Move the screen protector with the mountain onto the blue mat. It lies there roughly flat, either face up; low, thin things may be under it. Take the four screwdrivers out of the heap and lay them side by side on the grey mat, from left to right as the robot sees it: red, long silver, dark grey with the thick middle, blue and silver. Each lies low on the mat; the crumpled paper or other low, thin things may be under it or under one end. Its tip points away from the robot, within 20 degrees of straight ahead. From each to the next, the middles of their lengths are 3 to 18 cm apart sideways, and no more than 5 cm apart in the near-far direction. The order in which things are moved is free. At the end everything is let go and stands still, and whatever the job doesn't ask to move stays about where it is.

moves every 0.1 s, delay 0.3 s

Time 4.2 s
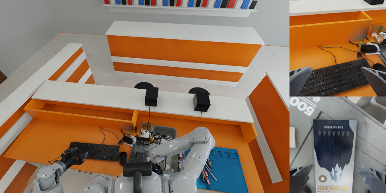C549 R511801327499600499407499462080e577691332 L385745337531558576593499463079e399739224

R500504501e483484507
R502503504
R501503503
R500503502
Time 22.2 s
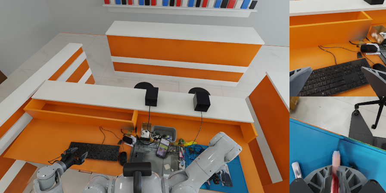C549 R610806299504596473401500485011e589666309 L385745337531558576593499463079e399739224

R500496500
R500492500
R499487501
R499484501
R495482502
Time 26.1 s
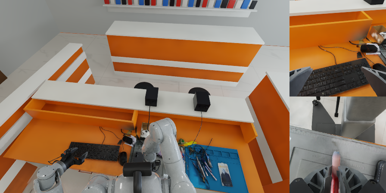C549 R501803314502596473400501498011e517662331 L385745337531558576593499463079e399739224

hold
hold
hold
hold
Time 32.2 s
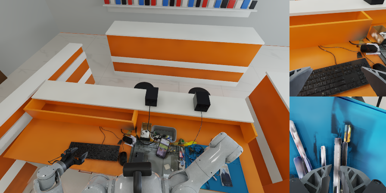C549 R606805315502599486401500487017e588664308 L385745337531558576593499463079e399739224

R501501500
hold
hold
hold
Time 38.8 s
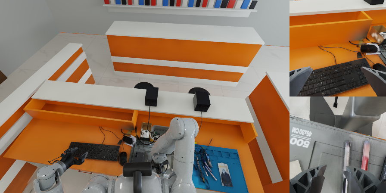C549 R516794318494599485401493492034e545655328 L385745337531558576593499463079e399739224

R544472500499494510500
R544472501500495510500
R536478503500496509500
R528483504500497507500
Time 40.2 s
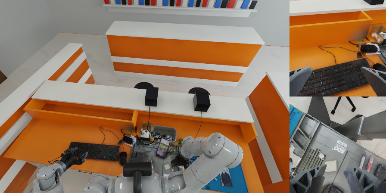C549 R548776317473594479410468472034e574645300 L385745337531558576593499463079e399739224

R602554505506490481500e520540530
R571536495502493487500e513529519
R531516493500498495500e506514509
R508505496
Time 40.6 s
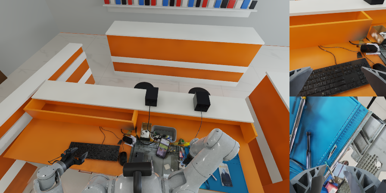C549 R586796326500600491410496456034e579654308 L385745337531558576593499463079e399739224

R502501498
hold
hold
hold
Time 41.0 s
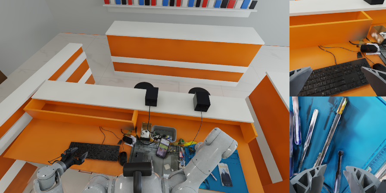C549 R593800324504600491411500454034e581659312 L385745337531558576593499463079e399739224

R500500501499500500486
R498501502499500500486
R497501504500501500492
R498500504
R498500503
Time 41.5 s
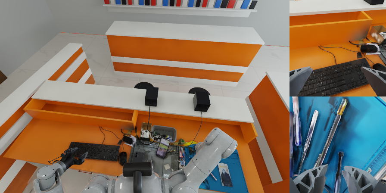C549 R593801324504599490411499454022e581659312 L385745337531558576593499463079e399739224

R497501503500501500500
R497501503500502500500
R498501503
R498501503
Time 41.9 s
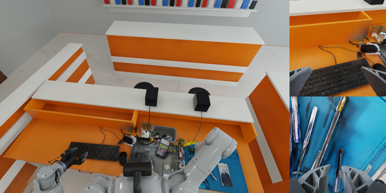C549 R592801326504599491411500455021e581659312 L385745337531558576593499463079e399739224

R497501503500501499500
R497500504500502500500
R496500503
R497501503
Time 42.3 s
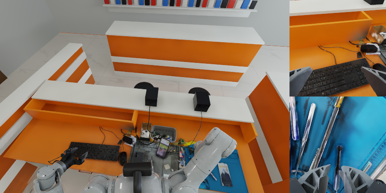C549 R592801327504599491410500457021e581660313 L385745337531558576593499463079e399739224

R497501503500502500500
R498501503
R498501503
R497501503500501500500
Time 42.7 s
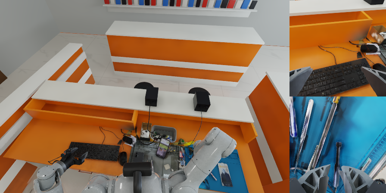C549 R590801328504599491409500459021e581660313 L385745337531558576593499463079e399739224

R497500503
R497500503499501500500
R498501503499502500500
R498502503
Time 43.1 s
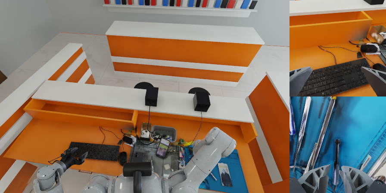C549 R590802329504600491408500460021e582661313 L385745337531558576593499463079e399739224

R499503501
R500504500
R500504500
R499503501
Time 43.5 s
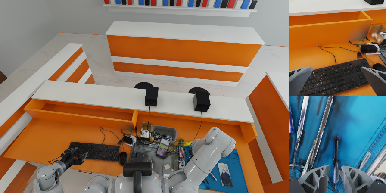C549 R589802330504599490408499461021e582661314 L385745337531558576593499463079e399739224

R499503501
R499503501
R499504501
R499504501
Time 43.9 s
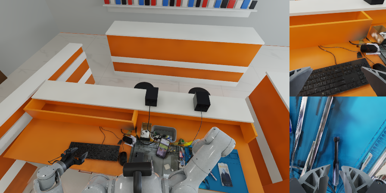C549 R589803330504599490408499461021e582662315 L385745337531558576593499463079e399739224

R499503500
R499503500
R499504501
R499502501
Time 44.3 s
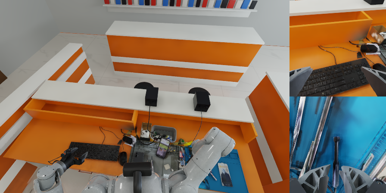C549 R589805330504599490408499461021e582664315 L385745337531558576593499463079e399739224

hold
hold
hold
R499500501501500500480
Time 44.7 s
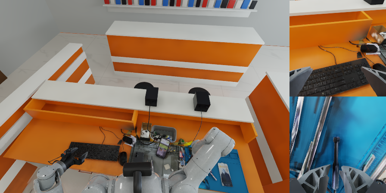C549 R589806330504599490408499461021e583664315 L385745337531558576593499463079e399739224

R500500501501500500480
R499500500500500500491
R500500500500500500491
R500500500500500500491
hold
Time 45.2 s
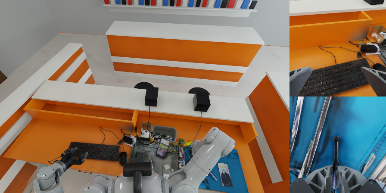C549 R589806330504599490408500461010e583664315 L385745337531558576593499463079e399739224

hold
R500496500
R500492500
R501483500
R501477500
R501484501
R501494501
hold
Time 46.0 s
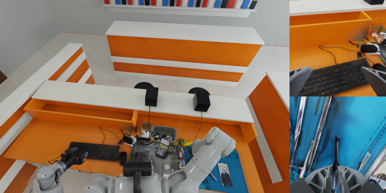C549 R589801330503599490408499462010e582661314 L385745337531558576593499463079e399739224

hold
hold
hold
hold
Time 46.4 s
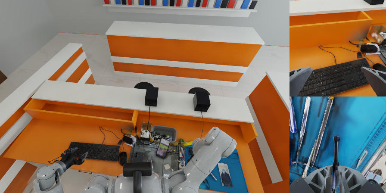C549 R589799330504599491408500462010e581659312 L385745337531558576593499463079e399739224

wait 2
R502503497
R503505494
R503507492
R502506491
R502505491
R502505492
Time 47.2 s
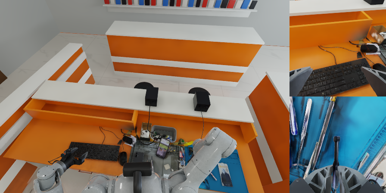C549 R590800328504599491408500461010e581659312 L385745337531558576593499463079e399739224

R502505493
R502503493
R502502493
R502501495
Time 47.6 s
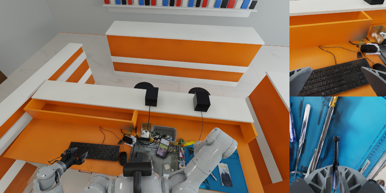C549 R591801326504599491408500461010e582660312 L385745337531558576593499463079e399739224

R501501496
R501501497
R501501497
R501501497
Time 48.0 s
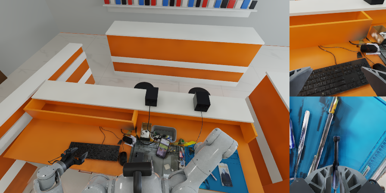C549 R592802323504599490408500461010e582660312 L385745337531558576593499463079e399739224

R501501497
R501501497
R501500497
R501500497
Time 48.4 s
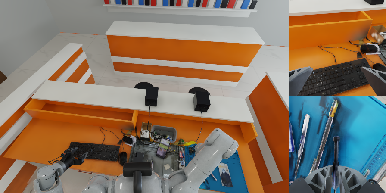C549 R592802322504599490408500461010e583660311 L385745337531558576593499463079e399739224

R501500497
R500501497
R500501497
R500501498
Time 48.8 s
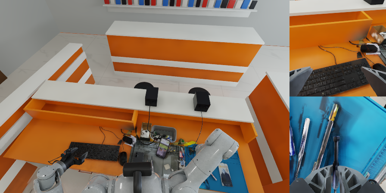C549 R593802321504599490408500461010e583660311 L385745337531558576593499463079e399739224

hold
hold
hold
hold
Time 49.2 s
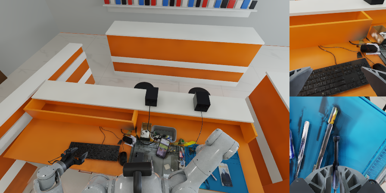C549 R593802320504599490408500461010e583659311 L385745337531558576593499463079e399739224

R498493500
R496486500
R485481499499502496492
R475480497498504492492
R461476496497505490492
R455473495496506489492
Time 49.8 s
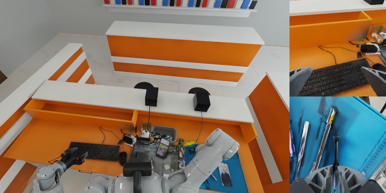C549 R591798319506599490407502463010e579656310 L385745337531558576593499463079e399739224

R452471495496505489492
R453471495497504489491
R454472495497504488492
R454472495496504488492
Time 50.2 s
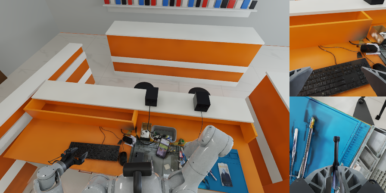C549 R575787317520596483405515474010e567648311 L385745337531558576593499463079e399739224

R462477497496503490491
R471483499498501493491
R485491502500500496491
R495497503
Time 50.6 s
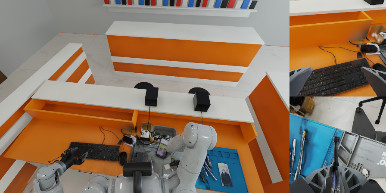C549 R558777314534591474406529481010e551642313 L385745337531558576593499463079e399739224

hold
hold
hold
R495504501500501501492e497502504
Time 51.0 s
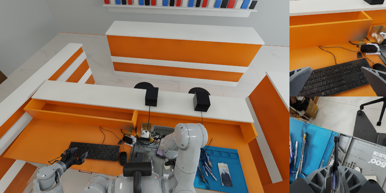C549 R554774314537589474407533481010e542640313 L385745337531558576593499463079e399739224

R483516503502504505491e488508512
R467532505504507509492e477516523
R455543506506507512491e467526531
R447550506507506514492e462533533
R446550504507505514492e461538531
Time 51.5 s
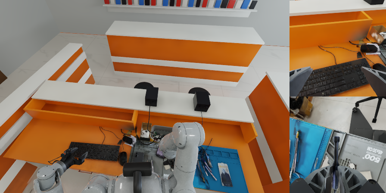C549 R547781316528593476404526489010e538644317 L385745337531558576593499463079e399739224

R448545501506503514492e464538526
R457536497505501512491e471533518
R473522496502500507492e482522511
R489510495e493510505
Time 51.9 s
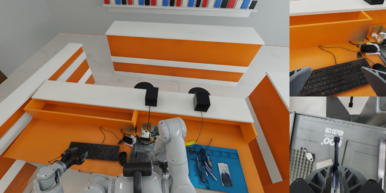C549 R525800321506599487400506499010e525655328 L385745337531558576593499463079e399739224

R497503499
hold
hold
hold
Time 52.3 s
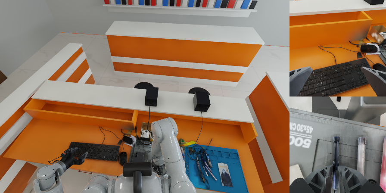C549 R518805320500599489400500499010e519661331 L385745337531558576593499463079e399739224

R499501499500500500525
R499502499500500500525
R499494500500500500520e512494500
R500485500e516486495
R504480500
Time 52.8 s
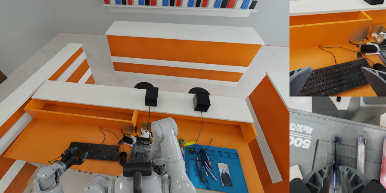C549 R518805320500599489400500499030e520661331 L385745337531558576593499463079e399739224

R509479501
R520479502500497503500
R528480502500495507500
R539477502499495509500
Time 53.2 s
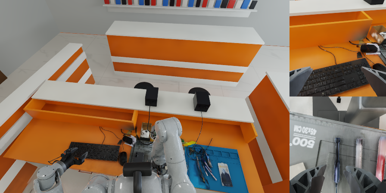C549 R520799319500599489400500499034e526656328 L385745337531558576593499463079e399739224

R544473501498494510500
R547471503499494509500
R547472504499495509500
R546473505499495510500
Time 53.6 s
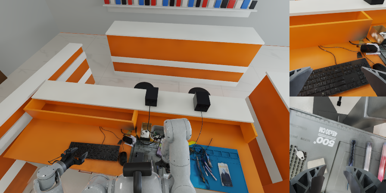C549 R532790319488598485402486487034e536648322 L385745337531558576593499463079e399739224

R547473506500494510500
R539477505500496508500
R531482505500497506500
R516491503500498503500
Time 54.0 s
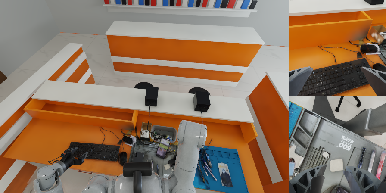C549 R548780319477595481407473477034e547642315 L385745337531558576593499463079e399739224

R506498503
hold
hold
R509503502502499499500e506502501
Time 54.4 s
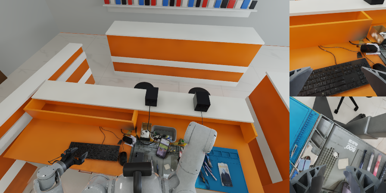C549 R557774320471593479410466474034e554641311 L385745337531558576593499463079e399739224

R532514506504497496500e518509505
R563527508507494491500e533519510
R587538503508492488500e544529511
R601543491507492486500e550536509
R604543476505492486500e550540505
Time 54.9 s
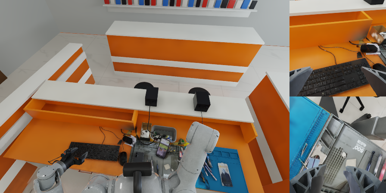C549 R571780322479596484410474466034e561646313 L385745337531558576593499463079e399739224

R594538464502492487500e544539500
R574529461500494490500e534533497
R544518471500496494500e521521497
R518507485499499497500e509509498
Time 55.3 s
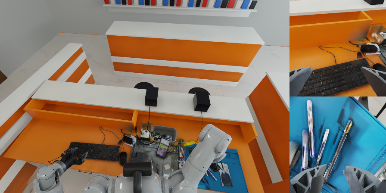C549 R611796316500600491413496451034e577658315 L385745337531558576593499463079e399739224

R504502495
hold
hold
hold
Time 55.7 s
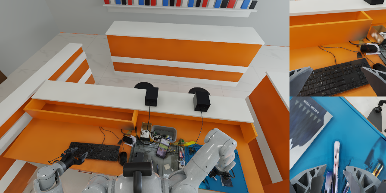C549 R622800308506599491414500448034e584664314 L385745337531558576593499463079e399739224

R500502500500500500484
R499503500500501500484
R499504500500502500490
R500503501
